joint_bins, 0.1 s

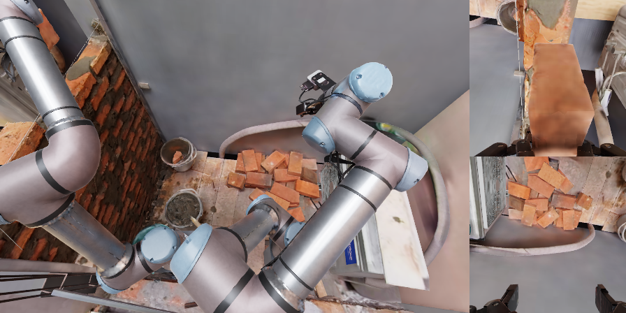R joints 45 -127 110 -94 -70 -41, 372 -292 1044, 50 -1 -87, -1 100 -1, 88. L joints 119 -66 40 -100 -108 26, 631 658 1193, 64 1 -77, 2 100 2, 41. Camera -108 -19 1615, 49 0 -87, -2 -100 -1

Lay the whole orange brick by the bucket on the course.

128 128 128 128 128 128 255 124 138 124 121 127 127 3
